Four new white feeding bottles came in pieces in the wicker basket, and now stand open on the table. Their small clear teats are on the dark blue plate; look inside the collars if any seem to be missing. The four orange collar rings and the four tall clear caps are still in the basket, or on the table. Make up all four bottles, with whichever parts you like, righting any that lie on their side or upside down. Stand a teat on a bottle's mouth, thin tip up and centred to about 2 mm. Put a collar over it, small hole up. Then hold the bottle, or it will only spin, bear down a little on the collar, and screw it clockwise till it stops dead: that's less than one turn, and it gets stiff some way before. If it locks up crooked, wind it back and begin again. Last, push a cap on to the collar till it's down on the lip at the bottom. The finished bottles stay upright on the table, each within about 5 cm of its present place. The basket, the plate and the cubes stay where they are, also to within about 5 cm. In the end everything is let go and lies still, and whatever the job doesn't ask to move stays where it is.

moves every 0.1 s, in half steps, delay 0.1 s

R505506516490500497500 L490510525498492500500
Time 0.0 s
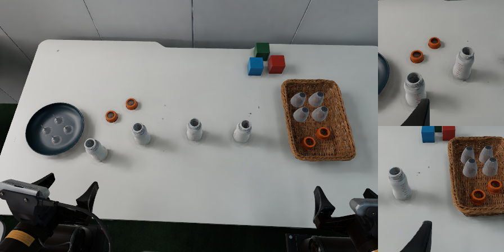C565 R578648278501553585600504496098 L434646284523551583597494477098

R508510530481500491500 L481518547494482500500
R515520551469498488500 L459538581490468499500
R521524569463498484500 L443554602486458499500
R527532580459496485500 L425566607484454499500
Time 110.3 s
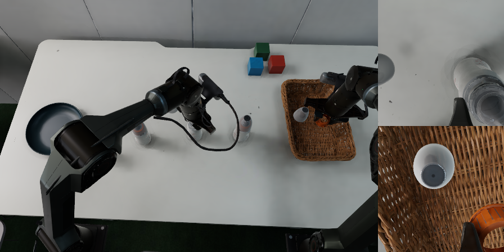C565 R598693342502600503597498476038 L501687340511598513564503423051

R405452524506404496500 L489428459497502492505
R405452520506404494500 L485420425499502482500
R405450514508402493500 L489444393500500472500
R404450510508402493500 L496470378500498466500
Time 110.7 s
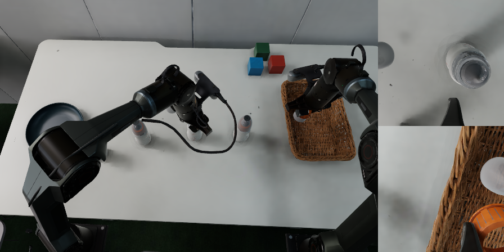C565 R582687347501600508595496530038 L499677333516598513563500422057

R406450506507402491500 L526504386501488454500
R406450502507404491500 L553526400504480442500
R406450496507404491500 L580552443512464435500
R405450490509404489500 L593568480518450437500
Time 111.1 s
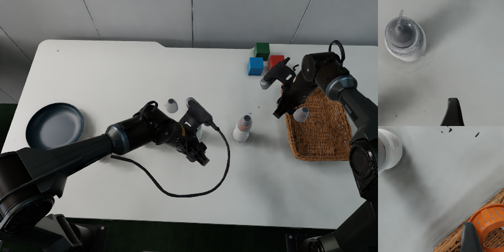C565 R566681348499599512565491575038 L502679313538591516564486424057

R405454486509404489500 L585554508518452445516
R437466490508434493500 L544552531524452464516
R439468488505434492500 L519566549532446476508
R429470485507426491500 L477580570549432491500
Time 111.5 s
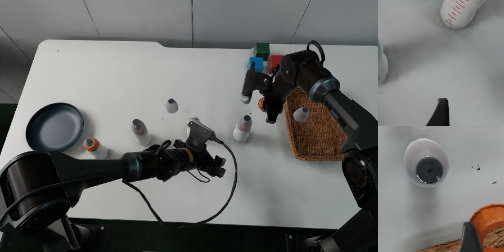C565 R552676347496599516522485596038 L514689312556575535574474438073

R411468482507412489500 L439586580562424502500
R400474479507404487500 L416554570567434510500
R400480479507404487500 L409526554567446514500
R400494477505404486500 L422504535553462513500
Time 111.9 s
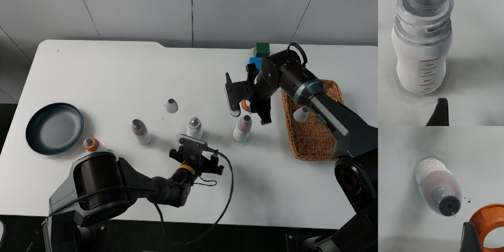C565 R537672345493598518475480595038 L507702323535557574593491463073

R398504477503404486500 L435494520541472511500
R402516476501408484500 L461494511524484506500
R406522478499414486500 L476496506512492503500
R427522481499432488500 L486500503504496502500
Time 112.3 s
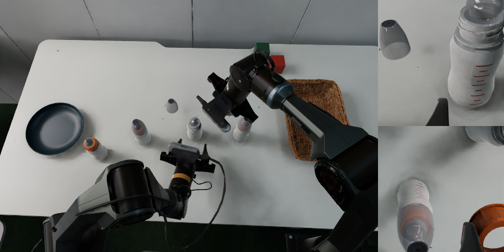C565 R520674342490598517429481568038 L499701326522541589597503475073

R445518484497448490500 L490502501
R471510488498470494500 L492502501
R489502493498486496500 L492502501
R500498494 L492502501
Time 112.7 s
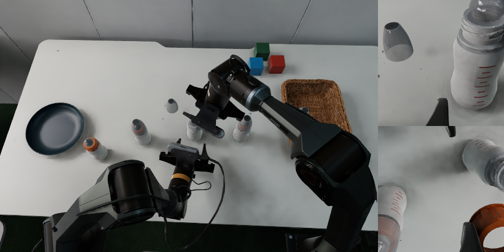C565 R511677340490599514413485546038 L498701326521540589597504475073

R502496496 L494502500
R502496496
R502496494
R502496496
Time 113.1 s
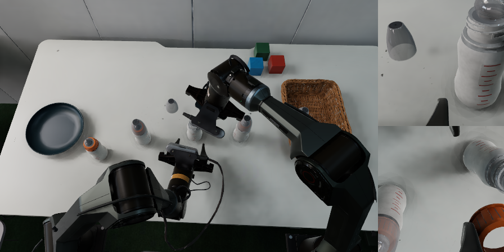C565 R511677340490599513412485546038 L497701326520540589597504476073

R500496496
hold
hold
hold
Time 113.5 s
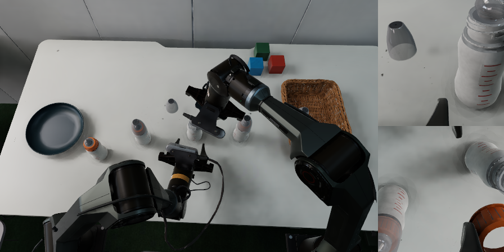C565 R511677339491599513412486545038 L497701326520540589597504476073

hold
L503518520502498498500
L507536538504498496500
L514542555506498494500
L520536565505500492500
L524522563503502492500
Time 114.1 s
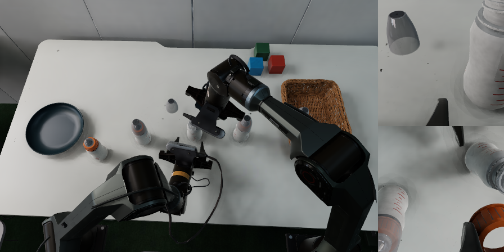C565 R511677339491599513412486545038 L497708332519539590597504478073

L524512557504502494500
L518504537
L513500519
L513498507500504500485
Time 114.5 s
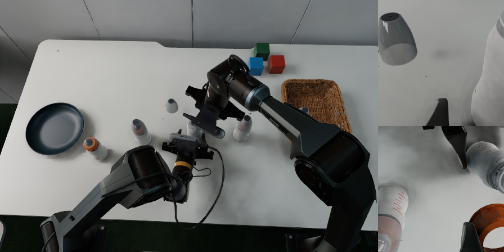C565 R511677339491599513412486545038 L498711339519537591598502479073

L510498505500504500484
L510498505500502500492
L508498505
L508498505
